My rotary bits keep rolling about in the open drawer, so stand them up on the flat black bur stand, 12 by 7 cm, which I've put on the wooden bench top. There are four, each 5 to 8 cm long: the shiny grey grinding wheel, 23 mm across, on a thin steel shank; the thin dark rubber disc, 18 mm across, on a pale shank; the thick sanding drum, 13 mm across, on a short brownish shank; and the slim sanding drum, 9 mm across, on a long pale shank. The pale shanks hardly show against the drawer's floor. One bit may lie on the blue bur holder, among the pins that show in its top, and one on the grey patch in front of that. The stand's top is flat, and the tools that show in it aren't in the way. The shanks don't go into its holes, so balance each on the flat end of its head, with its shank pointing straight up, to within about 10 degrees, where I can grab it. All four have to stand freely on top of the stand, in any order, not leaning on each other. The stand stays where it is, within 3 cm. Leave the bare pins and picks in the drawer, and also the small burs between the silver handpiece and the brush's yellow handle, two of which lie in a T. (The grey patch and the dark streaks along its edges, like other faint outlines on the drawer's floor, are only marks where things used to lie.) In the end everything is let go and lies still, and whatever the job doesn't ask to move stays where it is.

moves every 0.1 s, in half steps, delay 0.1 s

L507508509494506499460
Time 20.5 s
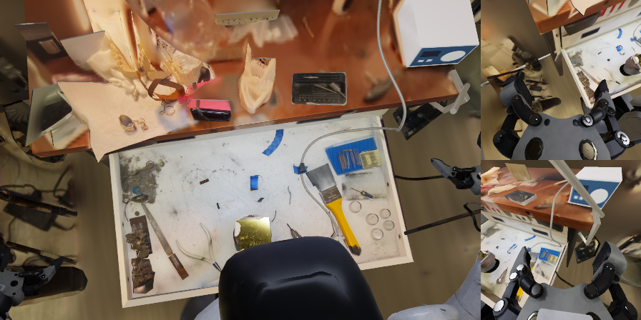C578 R610737314450525583586503551121e602761206 L396734258518558580597503476121e424737155

L514514519488512501460
L535532537476522504460e424434499
L553546553465530507460e394406512
L579562557457538512460
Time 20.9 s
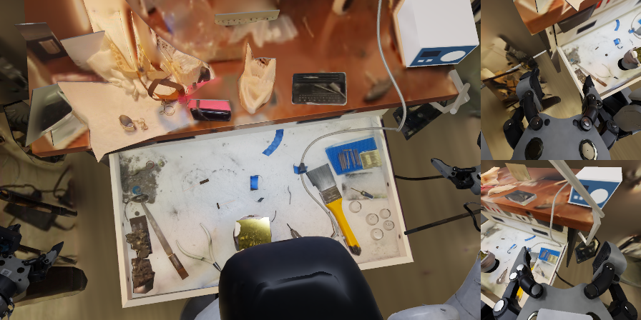C578 R610737314450525583586503551121e602761206 L400737264524567570594502466071e414729157

L591566559456538516460
L601568556458536520475e388380602
L604566550462536523488e402358630
L607570536464536525500
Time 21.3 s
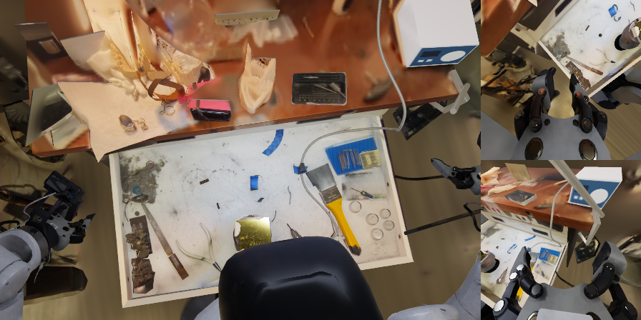C578 R610737314450525583586503551121e602761206 L419750276529586541583499444024e392707174

L606570532465532527500
L606572526467530527500
L604574522469530529500
L605574518473530530500
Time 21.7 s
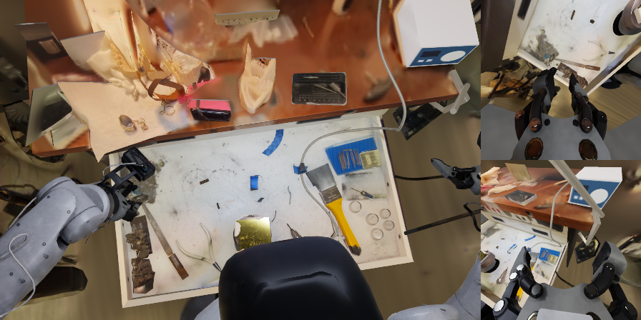C578 R610737314450525583586503551121e602761206 L441763283519597515570498428023e387678211

L609572518475530530500
L611574516477528530500
L611574516481526530500
L612576510483524529500
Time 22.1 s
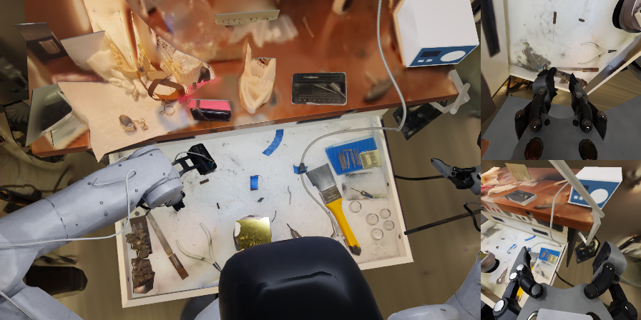C578 R610737314450525583586503551121e602761206 L462777287499600497555498417023e409669250

L612578508485524529500
L600584503487524529500
L592588500489522529500
L562584498490516525500
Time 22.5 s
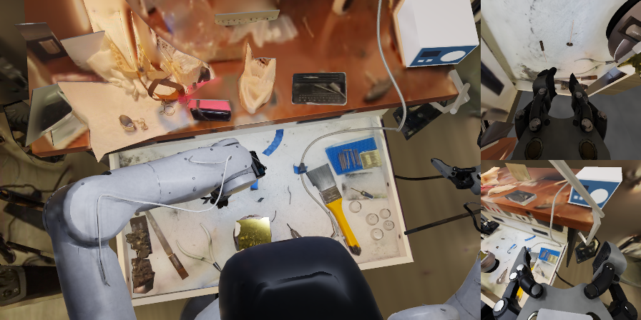C578 R610737314450525583586503551121e602761206 L482792289476597490541500409023e440680269

L536578497492510519500e616554507
L510558499497504510500e576526499
L500538504
L494518503
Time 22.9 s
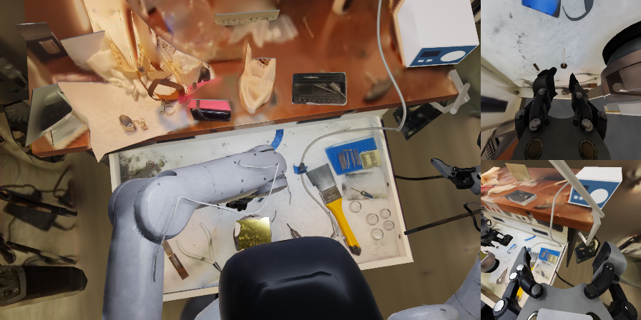C578 R610737314450525583586503551121e602761206 L488806288465593488535500406023e460690271

L500506498
hold
hold
L506508499492502499500
L510516497486502497500
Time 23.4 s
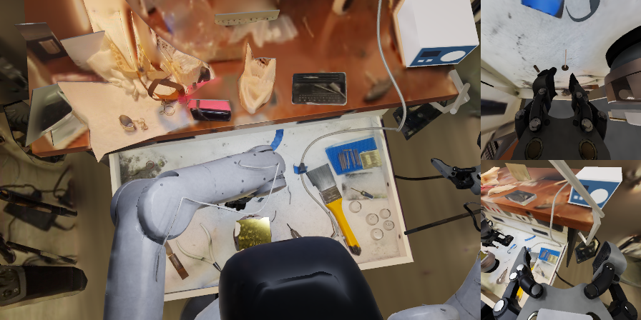C578 R610737314450525583586503551121e602761206 L488807288465593487535500406023e461692271

L512530495486502497500
L512540495486502497500e533536493
L507534495492500499500e533524493
L498522502
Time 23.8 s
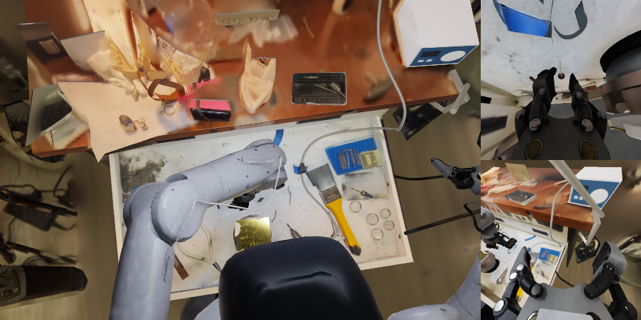C578 R610737314450525583586503551121e602761206 L491813287467592478533490406023e465698270

L498510502
L500506500
hold
hold
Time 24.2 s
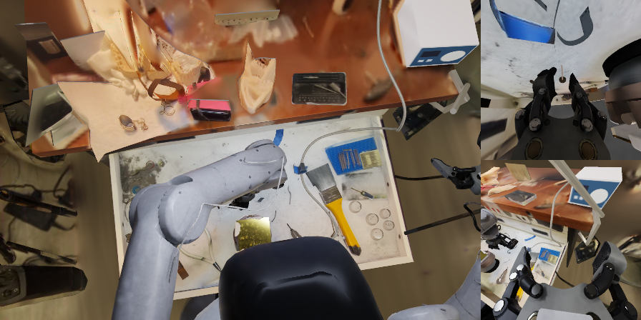C578 R610737314450525583586503551121e602761206 L490815288467592478533490406023e467700270

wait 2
L498502498
L494502497
L492502495500500498500
L490502497
L490500499
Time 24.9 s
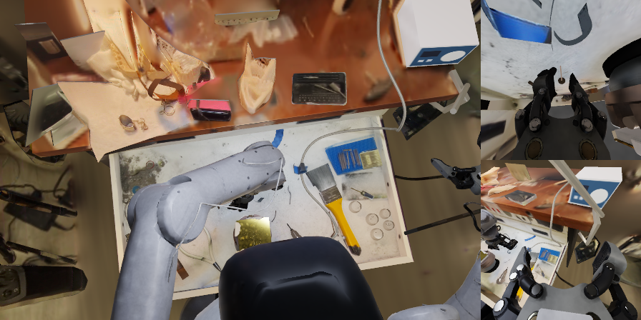C578 R610737314450525583586503551121e602761206 L490815287467592478533489406023e466699270

L492500499e508488501
L494504501e512490499
L496504504
L498504502
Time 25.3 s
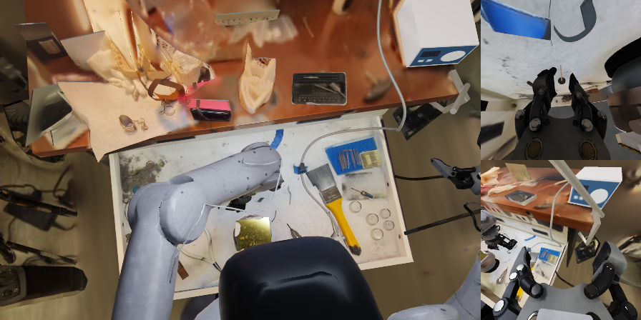C578 R610737314450525583586503551121e602761206 L488816287467592478533490406023e467698270

L500504500
L500504500
L502504500
L500504500
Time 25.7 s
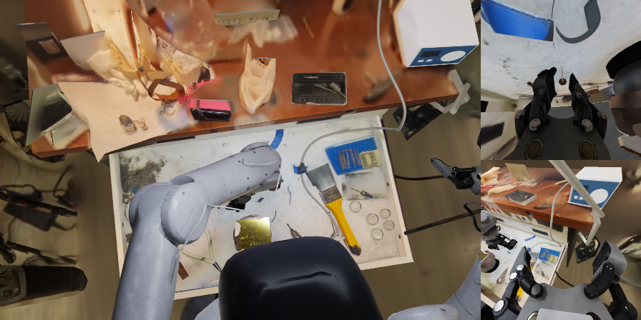C578 R610737314450525583586503551121e602761206 L488817287467592478533490406023e467699270

L500504500
hold
L500504500
L500504500
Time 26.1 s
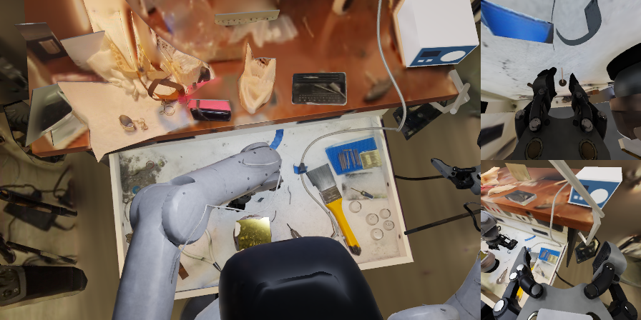C578 R610737314450525583586503551121e602761206 L488817287467592478533490406023e467699270

L500504500e510496499
L500504500e510496499
hold
L500500500
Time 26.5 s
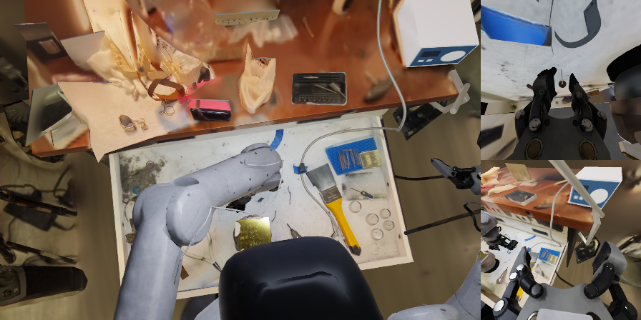C578 R610737314450525583586503551121e602761206 L488818287467592478533490406022e469699270

hold
L500498500
hold
L500500500500500500478
L500500500500500500478
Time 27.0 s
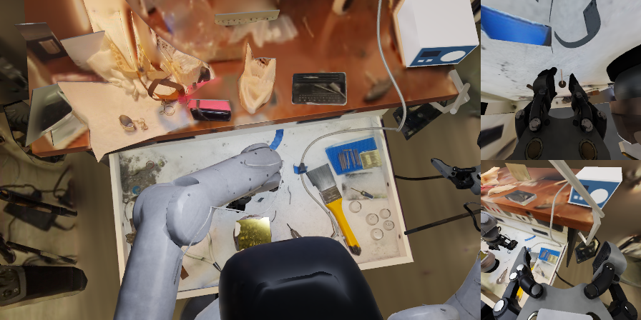C578 R610737314450525583586503551121e602761206 L488818287467592478533490406017e469699270

L500500500500500500489
hold
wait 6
L500484500
L500468500
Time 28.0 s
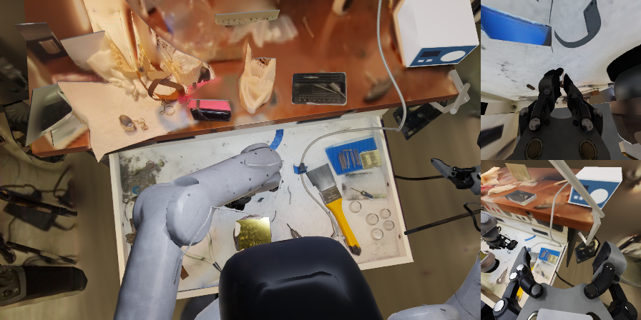C578 R610737314450525583586503551121e602761206 L488818286467592478533490406001e468698270

L507434513503496488500
L514408521506492478500
L534390541515490469500
L556388549523490464500
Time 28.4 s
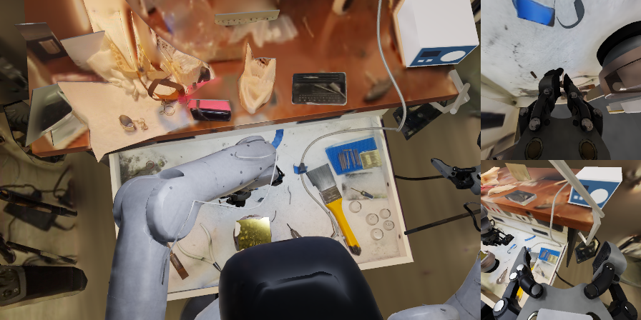C578 R610737314450525583586503551121e602761206 L491804289478596480535489407001e462685271

L572390547528492460500
L579392539530492461500
L579394535532490463500
L579392533534488461500e440450476
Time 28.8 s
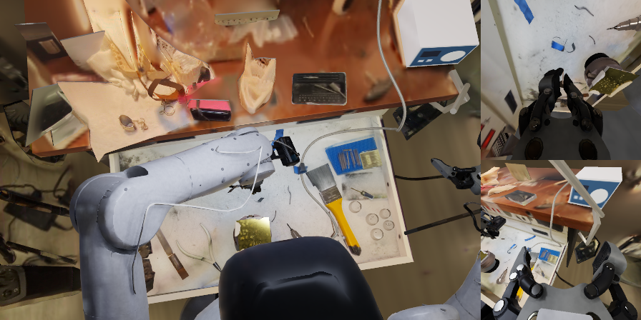C578 R610737314450525583586503551121e602761206 L507783298507600500540497408001e451668268

L575388537534486459500e436462476
L571386541534484459500
L560386550536480459500
L556388551536478459500
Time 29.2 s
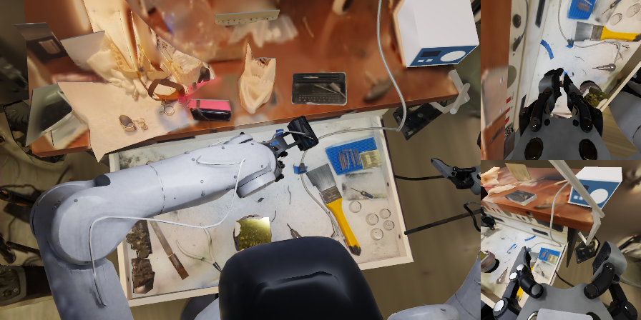C578 R610737314450525583586503551121e602761206 L522761308533590527552507415001e440660263

L549392559536476459500
L548394565538474457500
L541406578538470457500e481540512
L536420584534468457500e496556524
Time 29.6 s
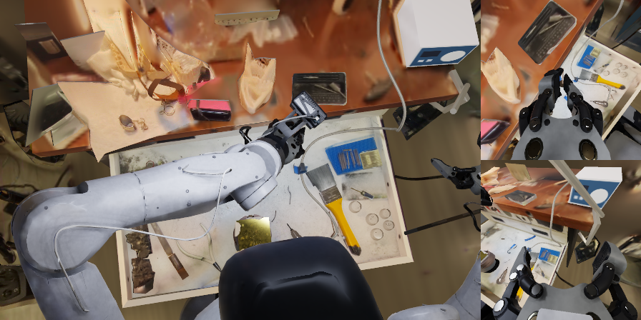C578 R610737314450525583586503551121e602761206 L532738323549565558570511429001e434661262

L528442591534468459500
L524460593534470463500
L516488564527474470500
L508502539522478476500
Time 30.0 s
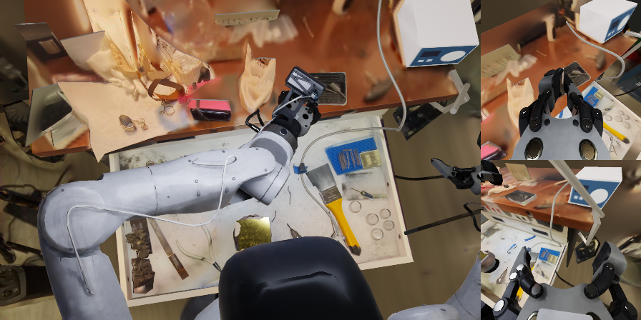C578 R610737314450525583586503551121e602761206 L537725342546532582586505450001e436673267

L507518515511488487500e527526511
L502528502502496496500e524496504
L500514500
L498504502
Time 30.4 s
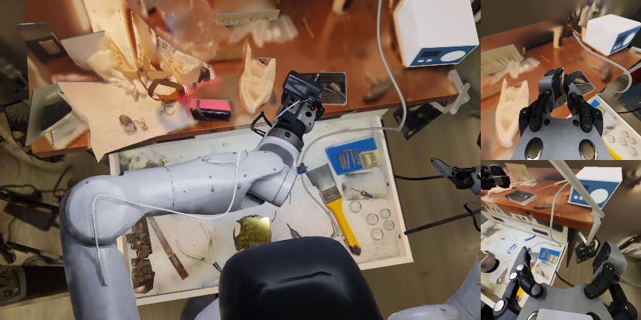C578 R610737314450525583586503551121e602761206 L538728345542522588590501457001e441680269

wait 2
L498500502
L494500503
L491502505
L489502505e508472497
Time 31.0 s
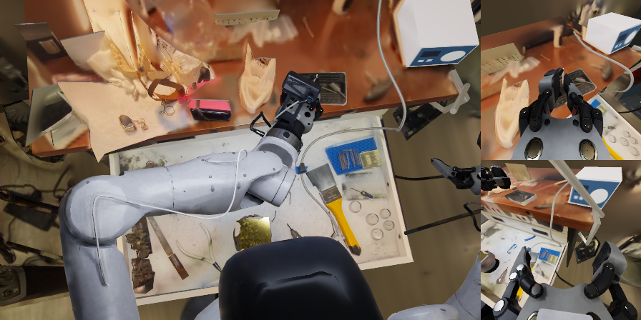C578 R610737314450525583586503551121e602761206 L538728345542522588590502456001e441680269

L492502503e512466497
L494498503
L494500501
L494502501
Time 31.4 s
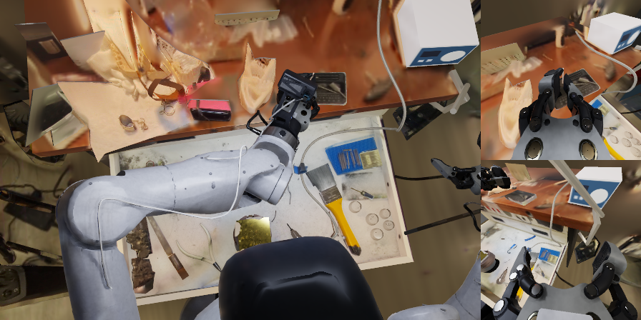C578 R610737314450525583586503551121e602761206 L536729346542522588590502457001e442676269

L492502503e506482497
L492502501e508478497
L494500501
L496504500
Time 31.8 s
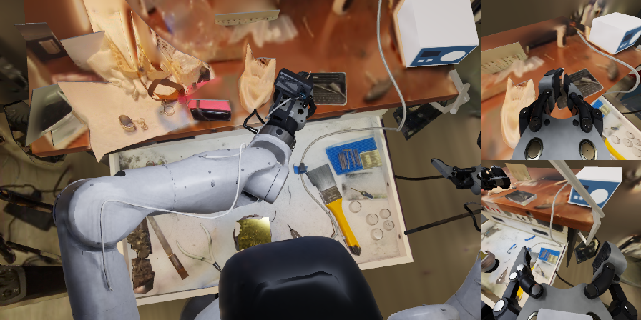C578 R610737314450525583586503551121e602761206 L535729347542522588590502457001e443673268

L498504500
L498504500
L500504500e510488499
L500506500e512486499
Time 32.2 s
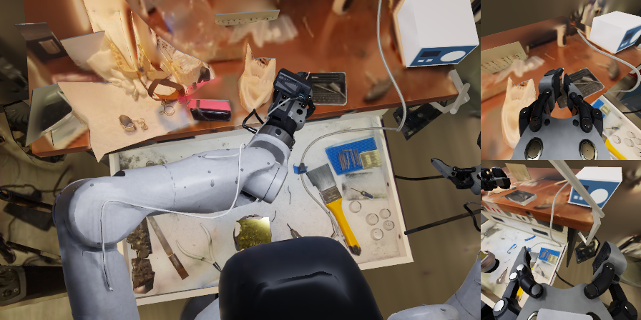C578 R610737314450525583586503551121e602761206 L534730347542522588590501457001e443673268

hold
L498502500
L500502500
L500504500
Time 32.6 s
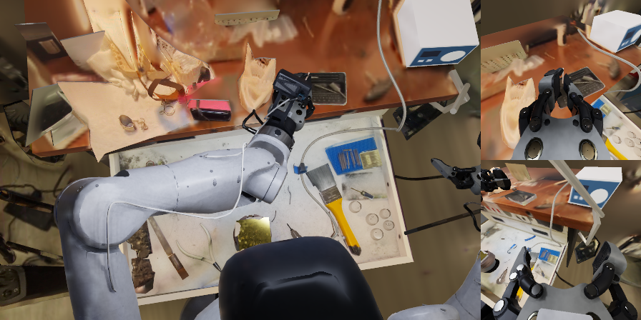C578 R610737314450525583586503551121e602761206 L534730347542522588590502457001e444671268

L500506500
L500506498
L500506498e512492499
L502506498e512490499
L502504500
hold
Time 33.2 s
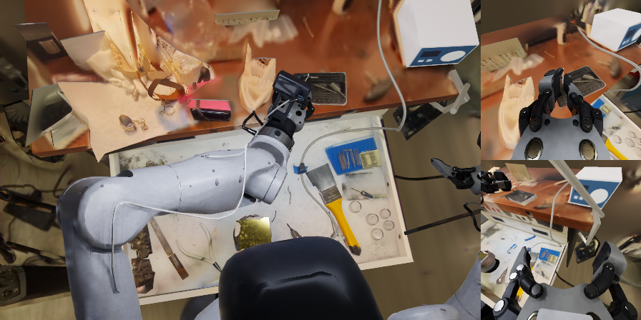C578 R610737314450525583586503551121e602761206 L534731347542522588590502457001e446671268

L500504500
L500504500
L500506500
L500506500
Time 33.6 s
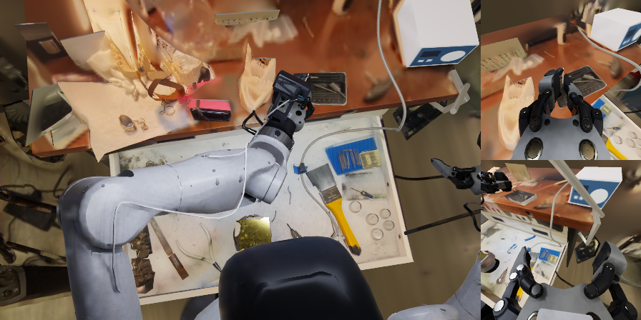C578 R610737314450525583586503551121e602761206 L534732347542522588590502457001e446671268

L500506498
L500506498
L502506498
L502508498e510496501
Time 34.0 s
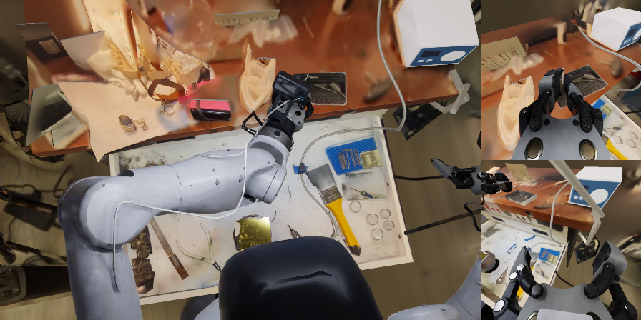C578 R610737314450525583586503551121e602761206 L534732347542522588590502457001e446671268

L500506500e510494499
L500504500
hold
hold
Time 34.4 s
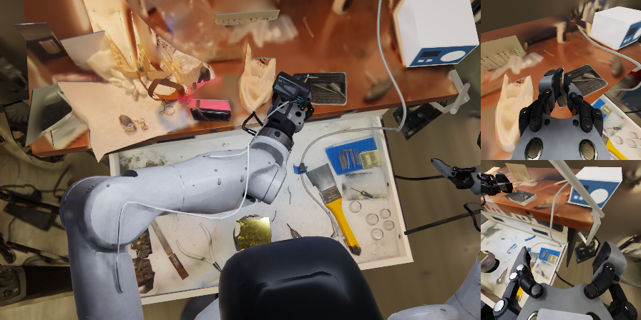C578 R610737314450525583586503551121e602761206 L534733347542522588590502456001e447671268

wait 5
L500500500
hold
hold
hold
L500500500500500500524
L500500500500500500524
L500498500500500500517
hold
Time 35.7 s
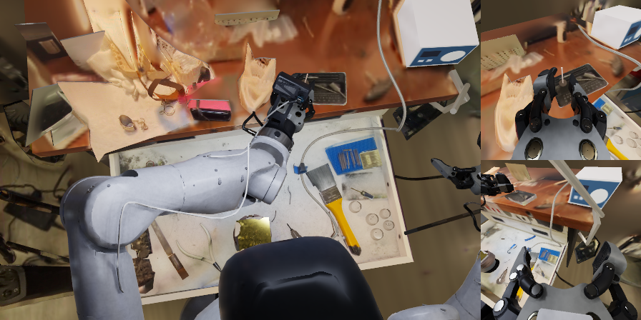C578 R610737314450525583586503551121e602761206 L534734347542522588590502457022e447671268

hold
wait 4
L493494485
L486488473
L477480450491494489500
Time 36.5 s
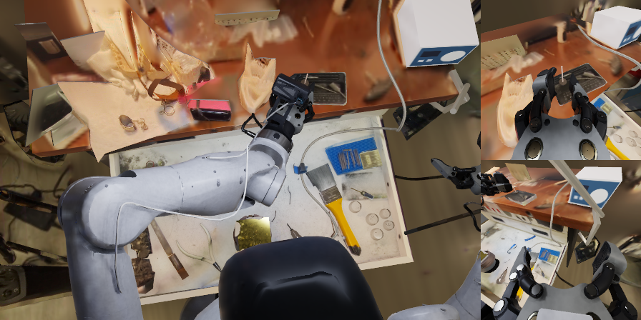C578 R610737314450525583586503551121e602761206 L533733345542522588590502457023e445670268

L470476431480486480500
L469486421467478471500
L471498417457474462500e447516489
L463522426455470460500e455524492
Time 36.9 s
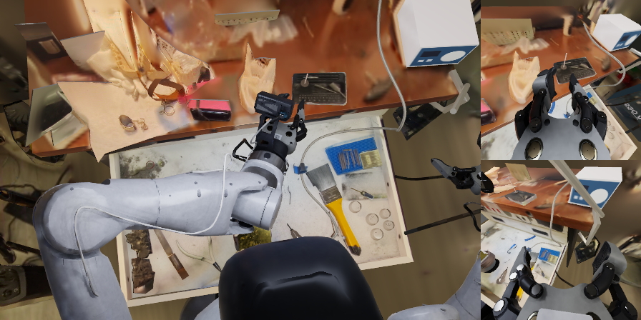C578 R610737314450525583586503551121e602761206 L527729332534532588594481471023e435671266

L454536437457466464500
L442556449455464466500
L440562454455462466500e461522488
L436568458457460466500e467506485
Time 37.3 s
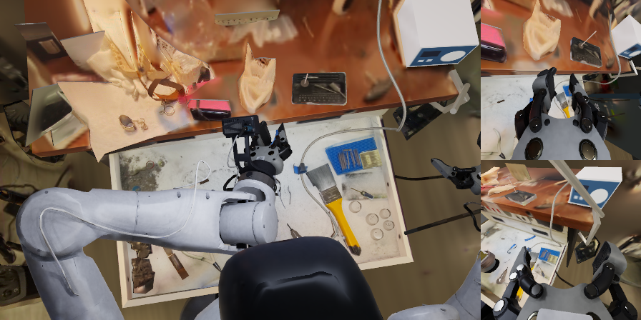C578 R610737314450525583586503551121e602761206 L516738320523552582588452505023e425678264

L433566462461460470500
L431574462459458468500
L436578458459458466500e460510478
L435578460459456468500e464498477
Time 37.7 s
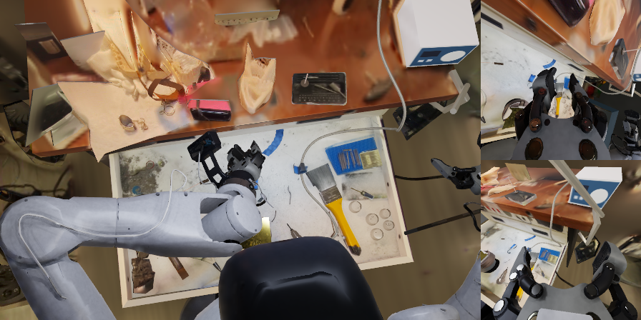C578 R610737314450525583586503551121e602761206 L503752312515570569566440546023e417682260

L433574468460458472500
L432578476461458470500
L432586478461456468500e457514466
L433588486459454468500e465504469
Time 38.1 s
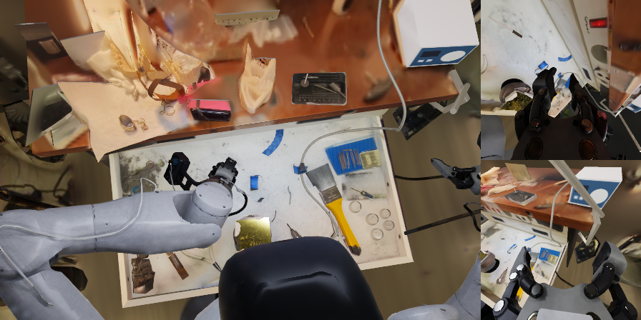C578 R610737314450525583586503551121e602761206 L490767305515585551534447578023e408685254

L430588494461456470500
L432590500463454468500
L436598494461454466500e480524480
L444604497461456470500e496520498
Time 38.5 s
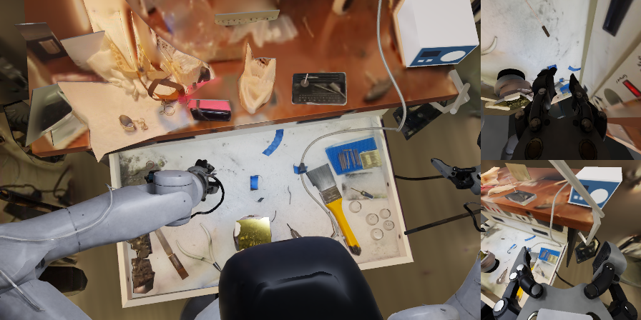C578 R610737314450525583586503551121e602761206 L478785303524592531496469595023e402689248

L445606505462456474500
L468600503470464481500
L480594498475472488500e533528531
L496566496487486493500e537508536
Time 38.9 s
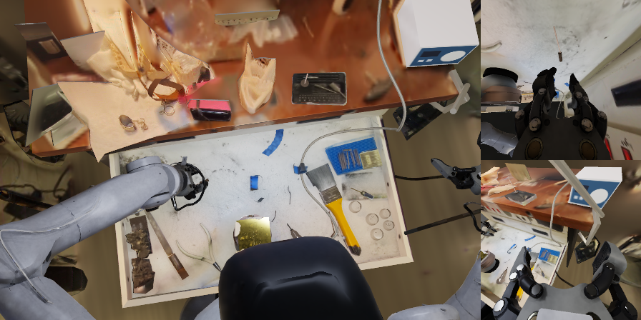C578 R610737314450525583586503551121e602761206 L470805303535592517466496594023e403695249

L492546499496496502500
L496520504
L498508500
hold
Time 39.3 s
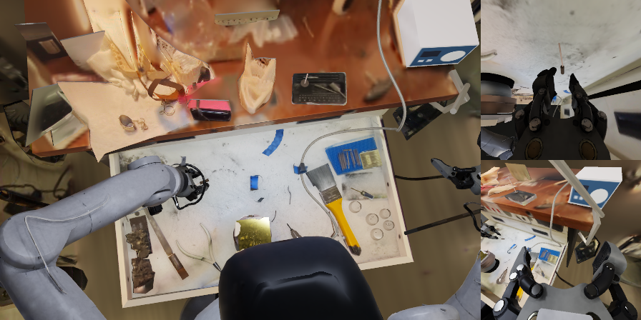C578 R610737314450525583586503551121e602761206 L470812303535593514462500593023e407697253

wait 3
L500506500
L502508500
L502510498
L504508500e520484518
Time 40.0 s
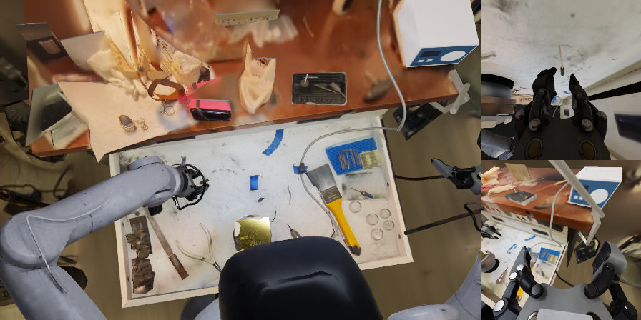C578 R610737314450525583586503551121e602761206 L470813303535593514462500593023e408697254

L502508500e524482520
L500506504
L498508502
L502506502
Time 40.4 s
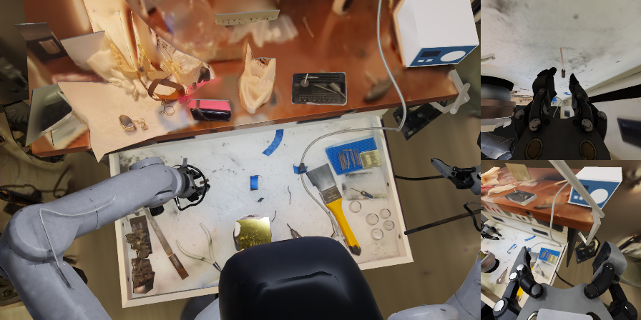C578 R610737314450525583586503551121e602761206 L470815303535593514462500592023e411695257

L502508500e513496511
L502506500e515492511
L498504502
L498504504
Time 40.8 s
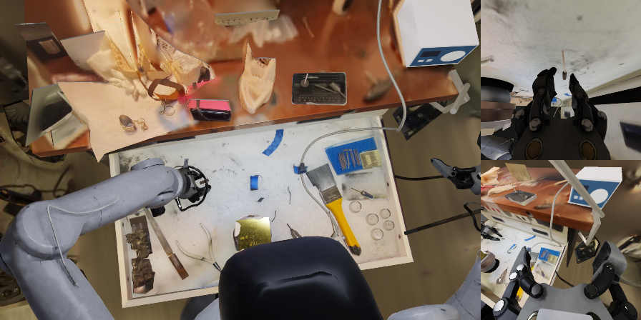C578 R610737314450525583586503551121e602761206 L471816302535593514462501592023e413695258

L500506504
L502508500
L500508500
L500506500
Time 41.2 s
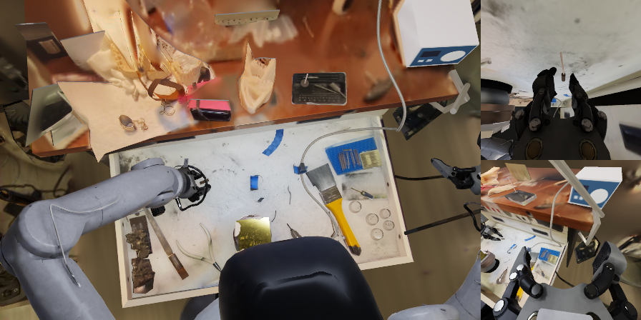C578 R610737314450525583586503551121e602761206 L471817303535593514462500592023e413695258

L500504500
L500504500e509496507
L500504500e509496507
L500504504
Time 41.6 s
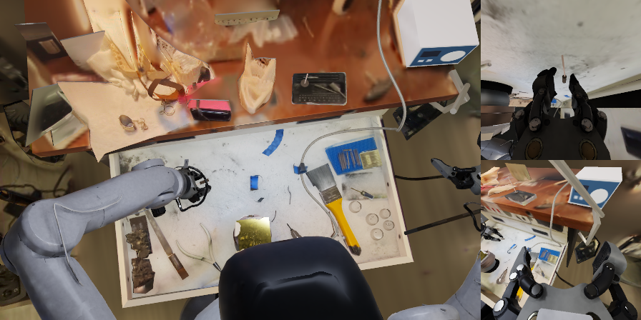C578 R610737314450525583586503551121e602761206 L471818302535593514462501592023e414695259

L500502504
L500504502
L500500500
hold
